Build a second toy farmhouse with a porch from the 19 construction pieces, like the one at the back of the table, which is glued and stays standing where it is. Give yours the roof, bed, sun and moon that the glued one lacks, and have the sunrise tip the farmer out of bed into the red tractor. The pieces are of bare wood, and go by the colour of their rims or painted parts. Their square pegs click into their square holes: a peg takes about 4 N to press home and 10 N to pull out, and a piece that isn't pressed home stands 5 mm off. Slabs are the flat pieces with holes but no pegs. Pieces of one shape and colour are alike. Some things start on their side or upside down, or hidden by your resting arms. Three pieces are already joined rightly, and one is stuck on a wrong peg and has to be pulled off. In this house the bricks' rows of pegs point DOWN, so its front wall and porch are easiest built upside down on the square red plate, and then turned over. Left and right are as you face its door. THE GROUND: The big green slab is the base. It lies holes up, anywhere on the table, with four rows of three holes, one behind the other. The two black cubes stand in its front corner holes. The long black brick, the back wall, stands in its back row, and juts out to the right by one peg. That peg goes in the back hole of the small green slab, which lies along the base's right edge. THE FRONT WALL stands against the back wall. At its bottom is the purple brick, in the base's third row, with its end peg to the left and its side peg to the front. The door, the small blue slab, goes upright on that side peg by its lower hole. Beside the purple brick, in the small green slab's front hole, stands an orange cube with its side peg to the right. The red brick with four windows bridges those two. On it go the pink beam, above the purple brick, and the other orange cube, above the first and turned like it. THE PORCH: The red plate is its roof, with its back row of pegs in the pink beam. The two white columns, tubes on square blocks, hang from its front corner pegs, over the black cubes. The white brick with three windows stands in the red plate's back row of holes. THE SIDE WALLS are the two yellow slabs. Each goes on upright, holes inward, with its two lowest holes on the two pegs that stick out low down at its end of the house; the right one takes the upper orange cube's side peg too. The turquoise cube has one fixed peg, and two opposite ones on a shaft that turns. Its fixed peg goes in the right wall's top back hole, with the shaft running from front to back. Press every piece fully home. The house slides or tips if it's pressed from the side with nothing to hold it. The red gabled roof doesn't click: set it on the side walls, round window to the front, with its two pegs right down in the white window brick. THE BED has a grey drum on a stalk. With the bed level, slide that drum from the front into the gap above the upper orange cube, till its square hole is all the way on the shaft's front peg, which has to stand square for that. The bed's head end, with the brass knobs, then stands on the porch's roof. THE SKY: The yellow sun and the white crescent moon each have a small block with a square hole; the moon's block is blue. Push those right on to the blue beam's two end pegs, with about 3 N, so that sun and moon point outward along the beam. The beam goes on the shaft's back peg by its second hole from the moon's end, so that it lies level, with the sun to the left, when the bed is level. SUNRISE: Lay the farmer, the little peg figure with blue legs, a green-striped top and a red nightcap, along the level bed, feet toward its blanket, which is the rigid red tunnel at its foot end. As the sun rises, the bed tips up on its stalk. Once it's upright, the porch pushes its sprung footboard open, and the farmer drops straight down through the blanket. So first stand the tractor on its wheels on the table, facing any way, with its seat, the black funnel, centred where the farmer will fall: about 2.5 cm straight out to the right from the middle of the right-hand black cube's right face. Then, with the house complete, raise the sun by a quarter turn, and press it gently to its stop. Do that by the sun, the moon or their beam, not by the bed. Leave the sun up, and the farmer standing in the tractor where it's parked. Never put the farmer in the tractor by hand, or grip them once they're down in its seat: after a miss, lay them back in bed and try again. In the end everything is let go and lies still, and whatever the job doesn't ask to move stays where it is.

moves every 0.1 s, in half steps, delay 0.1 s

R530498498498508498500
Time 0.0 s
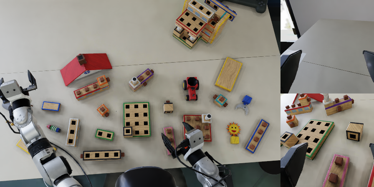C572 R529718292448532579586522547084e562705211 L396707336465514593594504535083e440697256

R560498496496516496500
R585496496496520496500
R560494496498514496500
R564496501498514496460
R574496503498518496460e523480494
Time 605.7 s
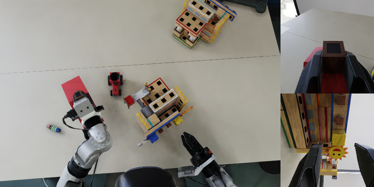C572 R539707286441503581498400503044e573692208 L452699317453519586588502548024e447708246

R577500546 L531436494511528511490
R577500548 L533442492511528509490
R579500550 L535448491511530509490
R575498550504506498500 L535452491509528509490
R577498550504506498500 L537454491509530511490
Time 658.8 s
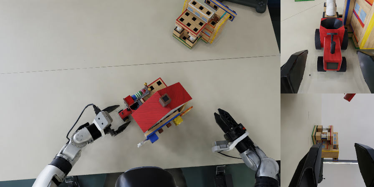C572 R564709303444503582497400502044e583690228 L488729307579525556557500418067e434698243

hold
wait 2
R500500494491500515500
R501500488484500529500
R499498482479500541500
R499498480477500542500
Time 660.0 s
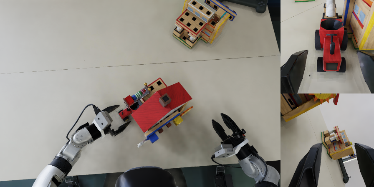C572 R564708298444497583540411523044e583689226 L488729307579524556557500418067e434698243

R490498479479500545500
R486498479479498545500
R485498481479498543500
R484498479477498542500
R484500479477500544500
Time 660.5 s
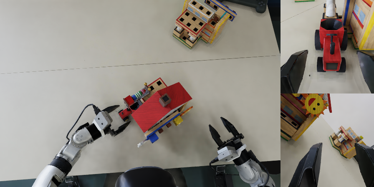C572 R562707294446493584563430535044e584686224 L488729307579524556557500418067e434698243

R481500481477500544500
R481500481477500544500
R480500478477500542500
R480500478477500544500
R477502480477498544500
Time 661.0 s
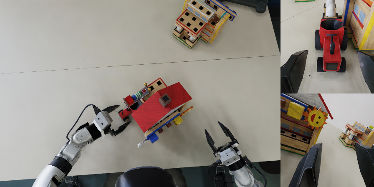C572 R558706290449490586581460543044e585684223 L488729307579524556557500418067e434698243

R477502480477498544500
R478502478475498542500
R476502478475500542500
R475502480477500544500
R473502480477498544500
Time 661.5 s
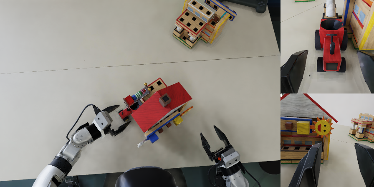C572 R554705287454488588589498546044e585682222 L488729307579524556557500418067e434698243

R473504482477498544500
R471502482477498544500
R471502482475498544500
R471502482475498544500
R471504484475498542500
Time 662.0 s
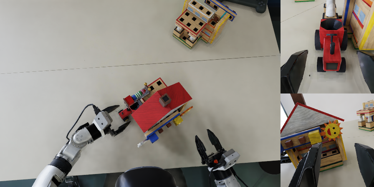C572 R550705285458487590585530544044e585682222 L488729307579524556557500418067e434698243

R471506484475498542500
R469504484475498544500
R469502486477498544500
R469500488477496544500
R469500488477496544500
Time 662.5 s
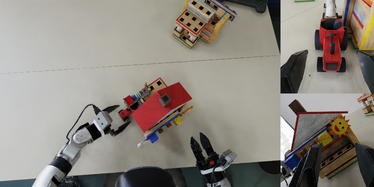C572 R545705283462490592571561536044e585682221 L488729307579524556557500418067e434698243

R471502490477496544500
R471500490477498544500
R473500492477498546500
R470498494477498546500
R472498496477498546500
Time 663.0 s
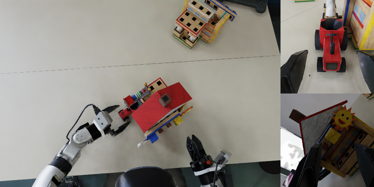C572 R541705283465494593548585524044e584683221 L488729307579524556557500418067e434698243

R472498496479496545500
R480498495486496531500
R480496497486498531500
R480496501483498537500
R482494499488498529500
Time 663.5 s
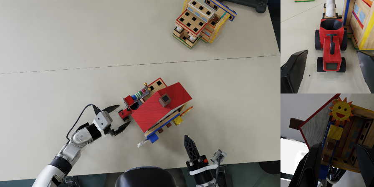C572 R538706283466498594524596511044e584684221 L488729307579524556557500418067e434698243

R482494501486498531500
R482492505485498535500
R484494503488498529500e478512450
R490492499497498516500
R490490499504494502500
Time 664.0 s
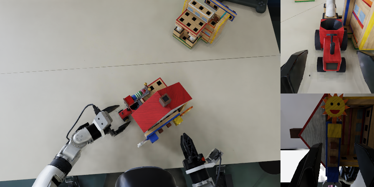C572 R536706284467501594502600500044e582686217 L488729307579524556557500418067e434698243

R492496497
R494498496
R496498496
R496498496
R496496498
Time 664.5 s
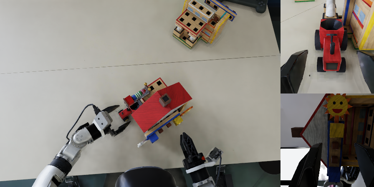C572 R535705284466500594502600501044e581686216 L488729307579524556557500418067e434698243

R498496500
hold
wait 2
R495500516
R490500531
R485500545500502502500
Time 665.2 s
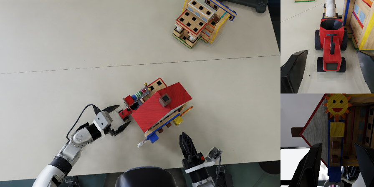C572 R534704286466499594501600501044e580688216 L488729307579524556557500418067e434698243

R487506545e477550512
R489508539498502500484e475544508
R489504535500500498484
R494492524509498483491
R497486510518500471500
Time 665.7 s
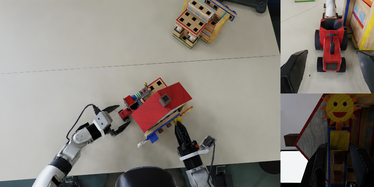C572 R531705294466499594500600501029e576696219 L488729307579524556557500418067e434698243

R500478502525500462500e491506491
R498476500527502462500e489508489
R498474498529502460500
R496474498529500460500
R494476496527502460500
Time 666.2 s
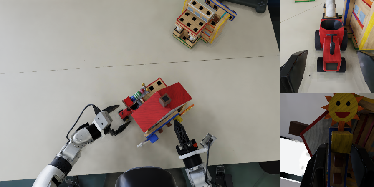C572 R530700294464490593528594521029e575698218 L488729307579524556557500418067e434698243

R492478495527502462500
R490478493527502462500
R490480493527500462500
R488480493529500462500
R488480493529500462500
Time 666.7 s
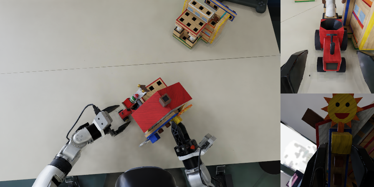C572 R528695292461483590553576537029e575698218 L488729307579524556557500418067e434698243

R487482491527502460500
R487482491527502460500
R485484489529502462500
R485484489529500462500
R485488489527502462500
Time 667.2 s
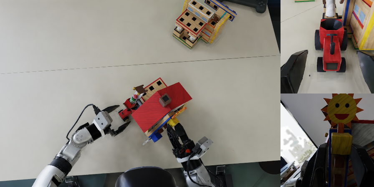C572 R524692290455477586571549550029e575698218 L488729307579524556557500418067e434698243

R483490489527502462500
R487494491520502469500
R490496493516500479500
R494498498511500485500
R494498498509500487500
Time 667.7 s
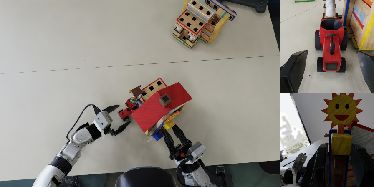C572 R522690288451474583579527555029e575698218 L488729307579524556557500418067e434698243

R494498498509500485500
R494498498509500485500
R494496496511500487500
R494496496511500487500
R494496496511500487500e507496511
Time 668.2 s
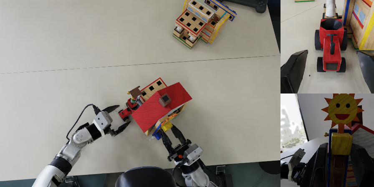C572 R520690287448474581581514557029e575698218 L488729307579524556557500418067e434698243

R494498498509502487500e509496511
R492500495509500489500
R492498495509500489500
R492500495509500487500
R492500495509500487500
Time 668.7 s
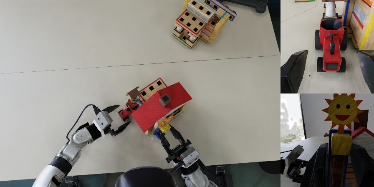C572 R518690286445474579582500557029e576697219 L488728307579524556557500418067e434698243

R490498495509500487500
R490498495509500487500
R494498498507500492500
hold
hold
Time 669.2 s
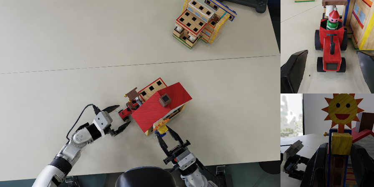C572 R517690285443475578582490556029e576697219 L488728307579524556557500418067e434698243

hold
hold
hold
hold
R504500502493498510507
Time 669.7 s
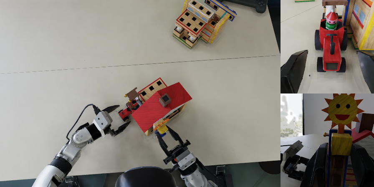C572 R517690285443474578582490556029e576698219 L488728307579524556557500418067e434698243

R510500507489498517507
R508502507489500513509
R504502502494500506505
hold
hold
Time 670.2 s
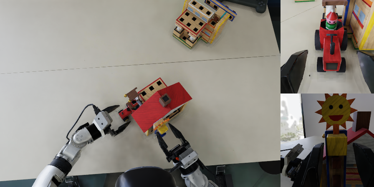C572 R518690286445473579582499557039e576697219 L488728307579524556557500418067e434698243

hold
hold
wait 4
R513508481
R525512466
R529512460
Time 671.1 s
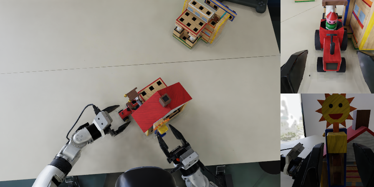C572 R519691284445475580583500557039e576696218 L488728307579524556557500418067e434698243

R518500475506500500500
R514500479
R513504481
R516508479
R513506481
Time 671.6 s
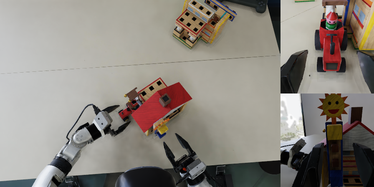C572 R524693279446474580583500556039e577691213 L488728307579524556557500418067e434698243

R511504483
R509504485
R509504485
R509506485
R507504488
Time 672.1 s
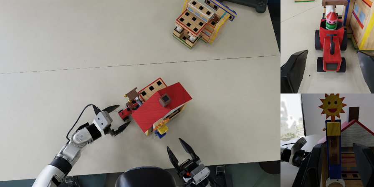C572 R526693276446474580583500556039e577689211 L488728307579524556557500418067e434698243

R503504492
R500502496
R500502498
hold
hold
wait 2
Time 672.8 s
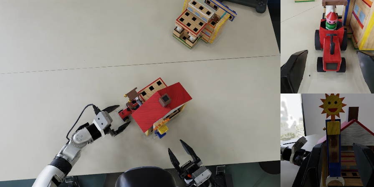C572 R527694275446473580583499556039e578688210 L488728307579524556557500418067e434698243

hold
hold
hold
hold
hold
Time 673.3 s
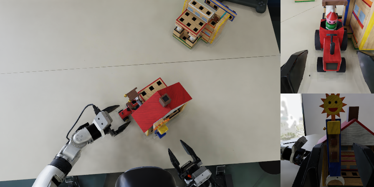C572 R527694274446474580583499556039e578688210 L488728307579524556557500418067e434698243

hold
hold
hold
hold
hold
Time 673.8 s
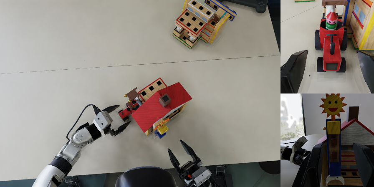C572 R527694274446474580583499556039e578688210 L488728307579524556557500418067e434698243

hold
hold
hold
hold
hold
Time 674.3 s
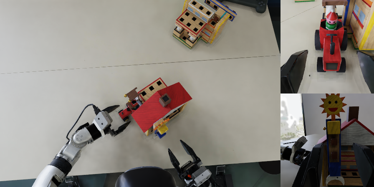C572 R527694274446474580583499556039e578688210 L488728307579524556557500418067e434698243

done
